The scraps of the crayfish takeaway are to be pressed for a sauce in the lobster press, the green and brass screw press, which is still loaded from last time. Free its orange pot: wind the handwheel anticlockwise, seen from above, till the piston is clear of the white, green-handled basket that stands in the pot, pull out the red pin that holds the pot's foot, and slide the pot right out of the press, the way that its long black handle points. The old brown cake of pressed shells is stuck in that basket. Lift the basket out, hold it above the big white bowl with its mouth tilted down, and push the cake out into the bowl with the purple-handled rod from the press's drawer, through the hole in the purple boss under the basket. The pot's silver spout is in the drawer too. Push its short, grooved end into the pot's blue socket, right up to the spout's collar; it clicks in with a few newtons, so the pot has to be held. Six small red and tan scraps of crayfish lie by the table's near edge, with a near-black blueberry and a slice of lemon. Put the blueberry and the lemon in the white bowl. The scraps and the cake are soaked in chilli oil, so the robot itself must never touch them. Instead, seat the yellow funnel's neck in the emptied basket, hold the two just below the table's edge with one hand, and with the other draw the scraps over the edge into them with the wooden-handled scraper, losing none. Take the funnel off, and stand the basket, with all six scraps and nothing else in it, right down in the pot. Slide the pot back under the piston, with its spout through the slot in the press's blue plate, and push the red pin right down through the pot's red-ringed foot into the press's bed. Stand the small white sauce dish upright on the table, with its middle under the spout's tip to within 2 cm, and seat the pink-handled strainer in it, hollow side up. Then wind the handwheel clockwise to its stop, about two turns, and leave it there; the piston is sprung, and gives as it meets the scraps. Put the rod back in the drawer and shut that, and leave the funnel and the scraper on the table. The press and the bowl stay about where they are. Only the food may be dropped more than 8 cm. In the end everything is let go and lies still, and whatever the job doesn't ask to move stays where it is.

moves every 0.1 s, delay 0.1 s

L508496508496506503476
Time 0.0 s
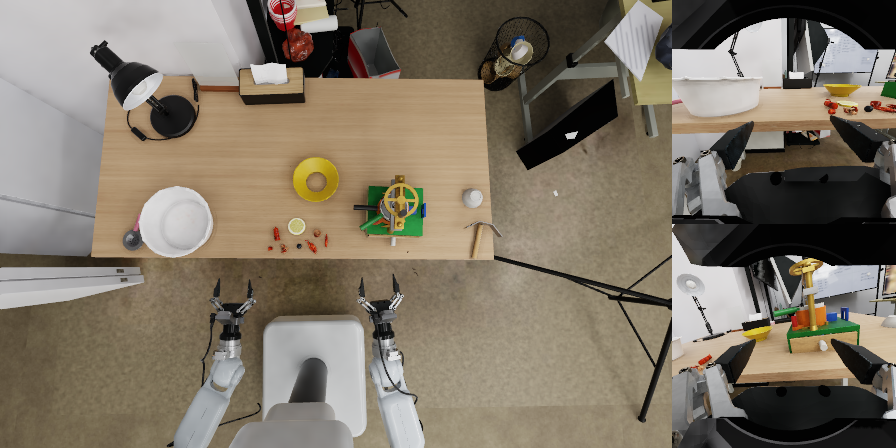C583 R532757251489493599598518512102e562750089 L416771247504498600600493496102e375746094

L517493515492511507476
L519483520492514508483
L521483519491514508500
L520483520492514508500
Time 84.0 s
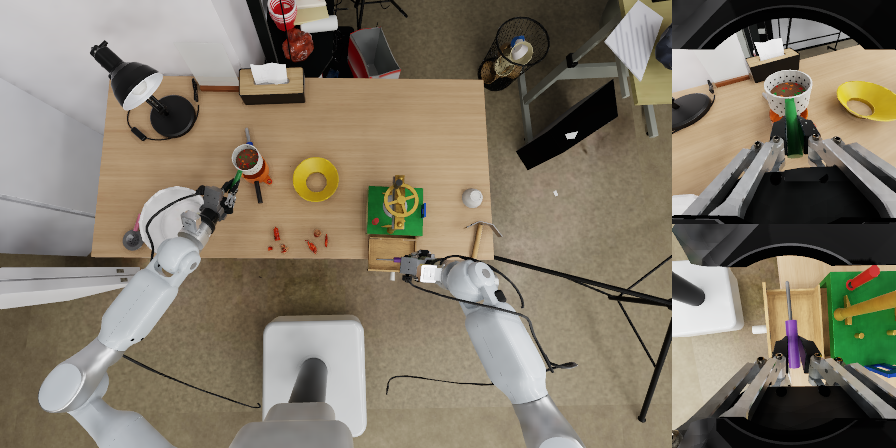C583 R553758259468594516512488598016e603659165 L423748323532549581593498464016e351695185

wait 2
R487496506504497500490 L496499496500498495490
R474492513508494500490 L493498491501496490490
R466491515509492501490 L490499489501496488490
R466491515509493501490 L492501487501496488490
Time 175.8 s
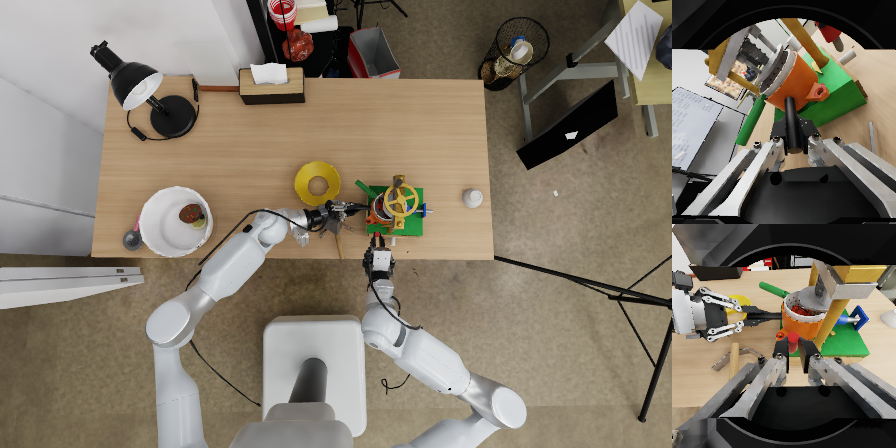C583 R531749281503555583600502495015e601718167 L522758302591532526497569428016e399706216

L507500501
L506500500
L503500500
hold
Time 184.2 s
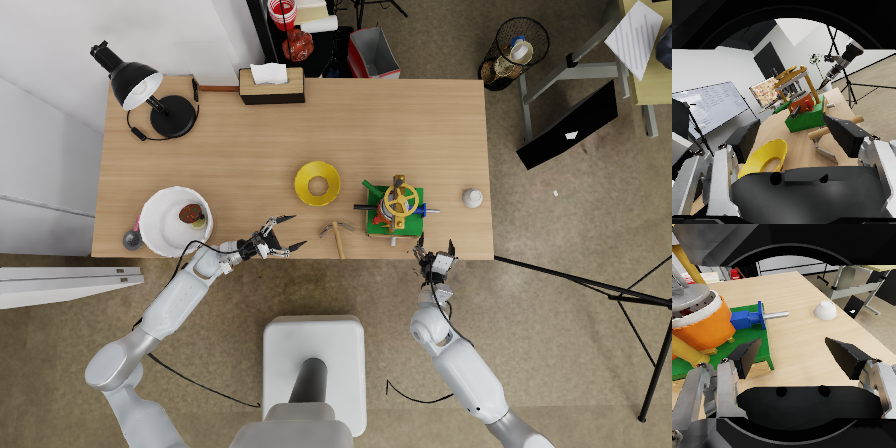C583 R583759283521546586597501476089e612700144 L474742281594489534535539415087e359718185

R526508513501496494500 L482496492496499492500
R527508513501497494500 L481497491497498493500
R527507518502494493500 L476495491496497492500
R534510521502494492500 L471497489495496492500e489512471
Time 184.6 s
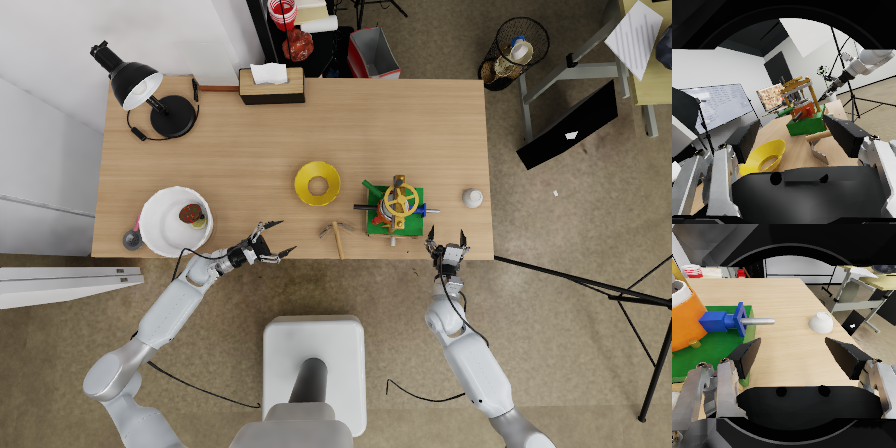C583 R592762290517541589599492485089e611700144 L464740278590480538542529414087e356722177

R526507514501496494500 L482498491497498495500e495515476
R525509513502499498500 L480498491497497495500
R527511516504500501500 L473497491497495494500
R533516517504501502500 L468500489496493495500
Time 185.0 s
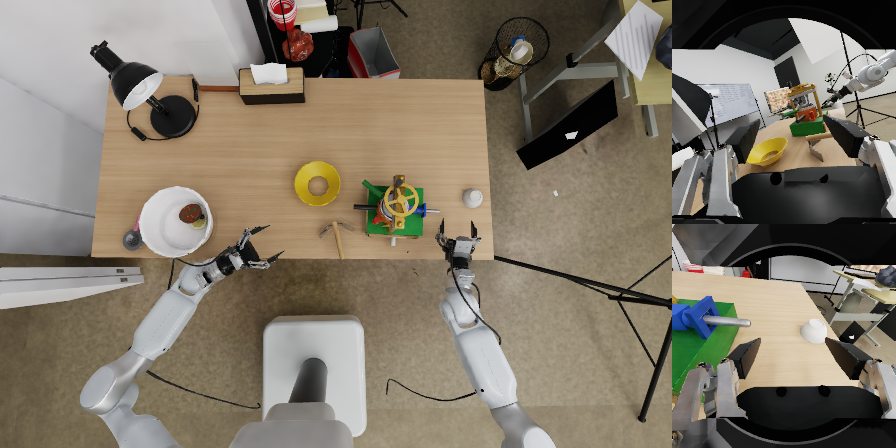C583 R602765296514537592599489489089e611703146 L455738275586474544549521416087e352725167

R525511511 L481501492497496497500e494508476
R524514509502503504500 L481500491498496497500e496510474
R526516512504505507500e493523507 L473499492498493496500
R532521513505507509500e491528509 L467502491497491497500
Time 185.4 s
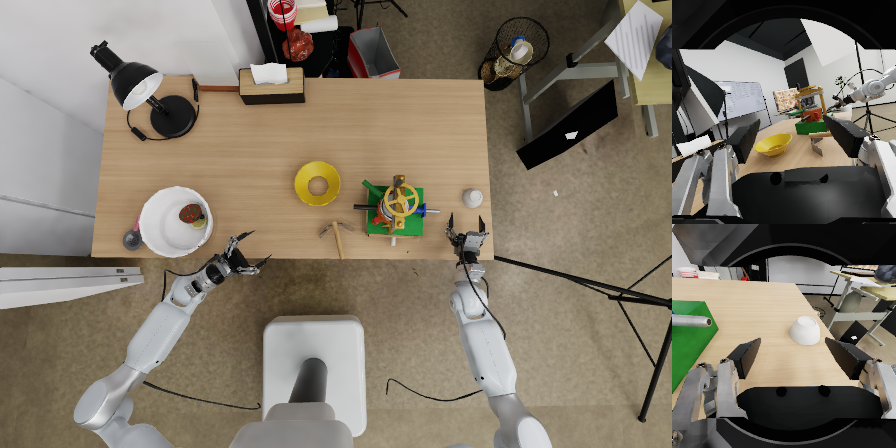C583 R611771302515534593599495486089e609709148 L444739272581472552557516419087e348725158

R525515508503505506500 L479501492498494499500
R514507502501503502500 L478503491498494500500e494499474
R505499501 L471503491497491500500e493497469
L463506491496488500500
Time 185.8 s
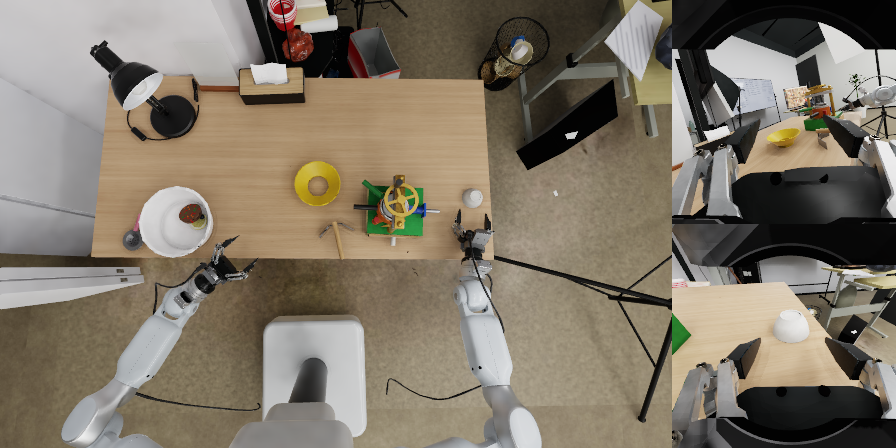C583 R617775304517532593598501482089e607715150 L433740269574474562566512426087e344721149

L479504493498493500500
L480504492498494501500
L472504492498491501500e494490477
L465506490497489501500e493487474
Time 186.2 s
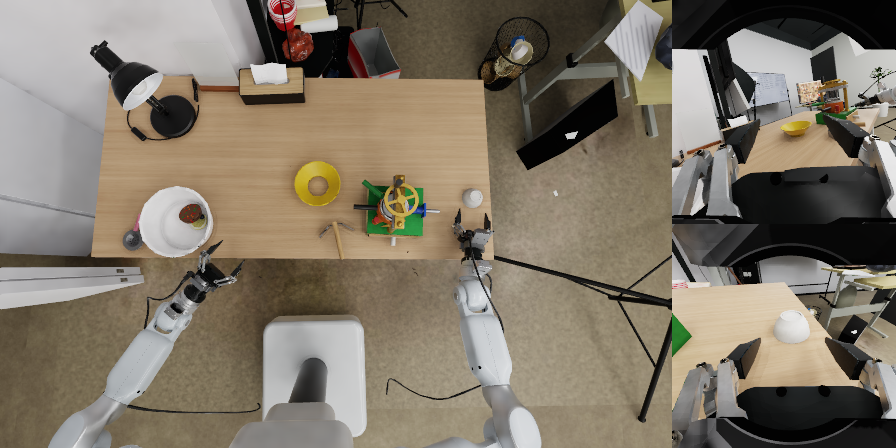C583 R617775304517532593598501482089e607715150 L421741267566476572575511435087e341716141

L478506492498493500500
L478504493498493501500
L471504493498490501500
L466506490497489502500e494480483
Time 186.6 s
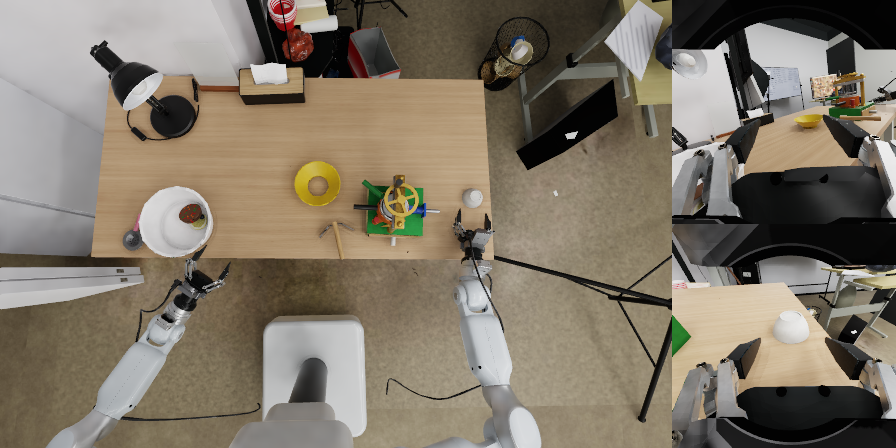C583 R617775304517532593598501481089e607715150 L409743265555479581583509446087e339711134

L480506492498494501500e498492484
L479505493498493501500
L471505492497490501500
L466506490497489501500
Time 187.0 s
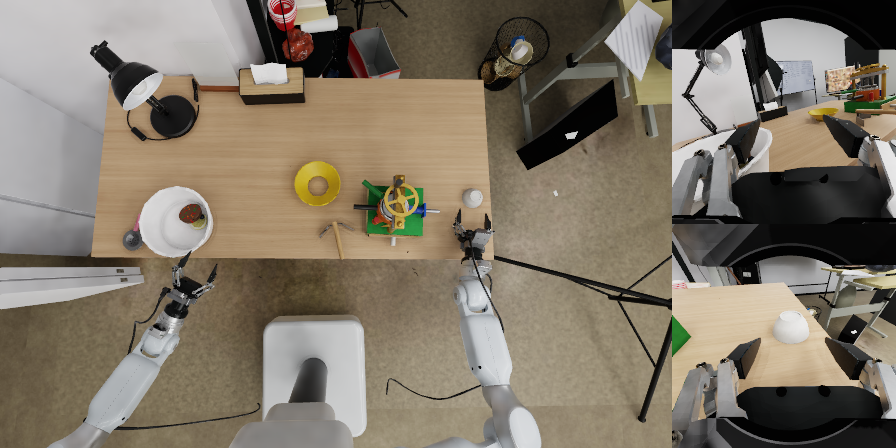C583 R617775304517532593598501481089e607715150 L398745262545483588590509456087e338705128

L479504493498493501500e501498482
L478505493498493501500
L470504492498490501500
L466507491497489501500e500490484
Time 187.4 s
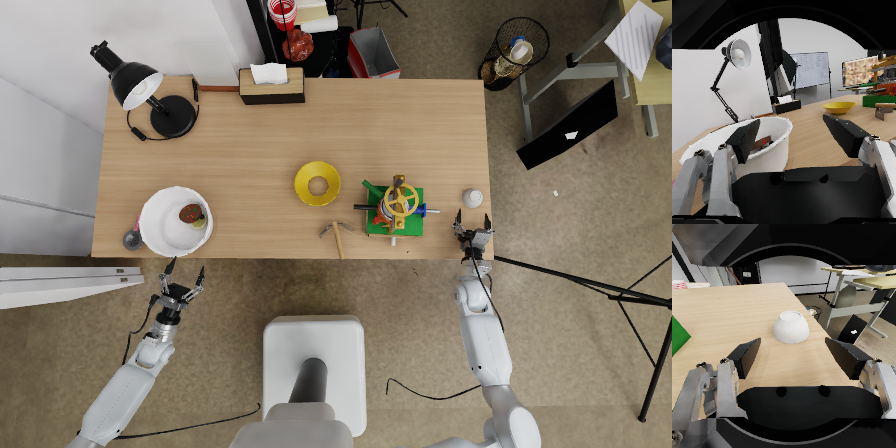C583 R617775304517532593598501481089e607715150 L386747260533486593594509468087e337702123

L479505493498493500500e503501482
L477504493498493501500
L470504492497490501500
L466506491497489501500e510511468
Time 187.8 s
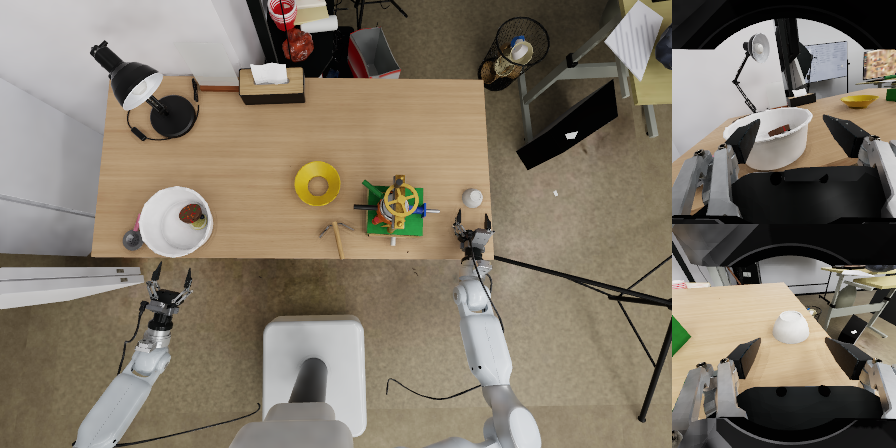C583 R617775304517532593598501481089e607715150 L374749257520490597598509481087e338701116

L480505493498493501500e514525464
L474503495498492500500
L470502496497491500500
L466506495496489500500e515517473
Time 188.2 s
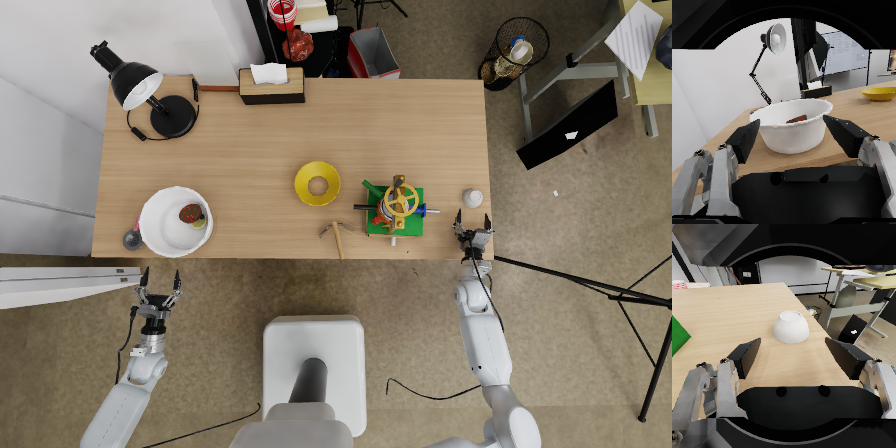C583 R617775304517532593598501481089e607715150 L363751255508494599599509492087e342705107

L468509498493489499500e515519475
L466508503491489498500
L478501504495493499500
L482507508492494498500
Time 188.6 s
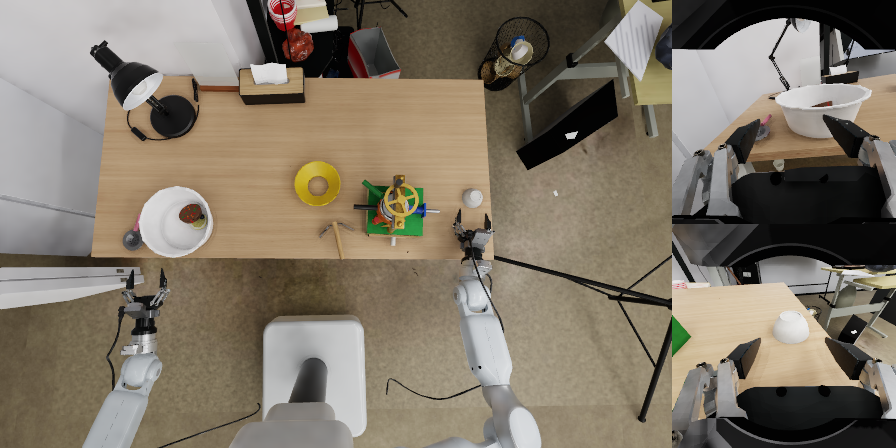C583 R617775304517532593598501481089e607715150 L350756255493507600600507507087e344706103

L479515513486493495500
L477512518485493495500
L478512519484494495500
L488505512491497498500
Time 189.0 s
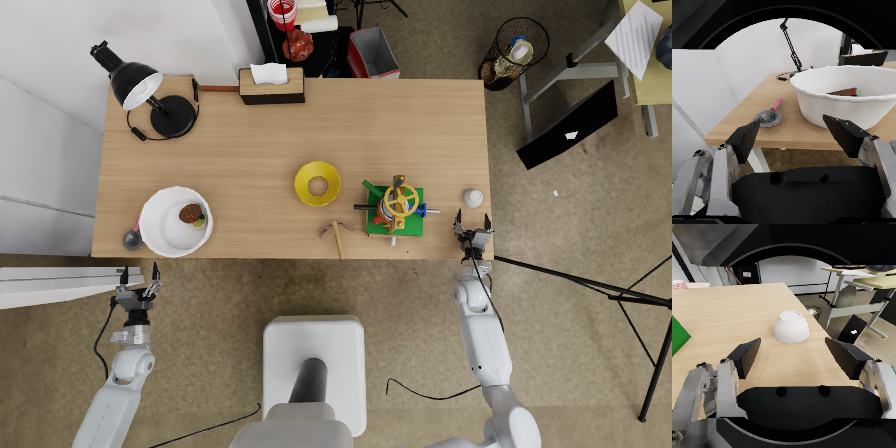C583 R617775304517532593598501481089e607715150 L342763260486528595599501514087e342704107

L487502511493497498500e496498512
L485511510490495496500e495496516
L483506513491495497500
L491503508495498499500
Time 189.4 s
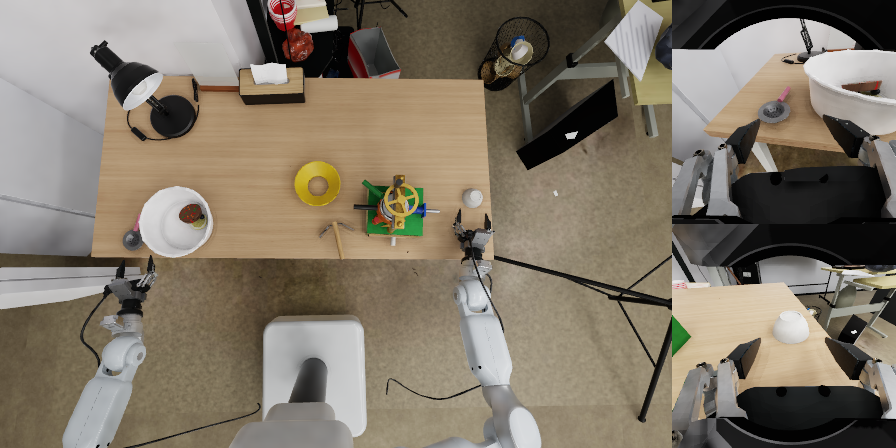C583 R617775304517532593598501481089e607715150 L337766265482540590598499520087e339701113

L492504505496498500500
L491508505494497499500
L491505506495498499500
L492503505496498499500
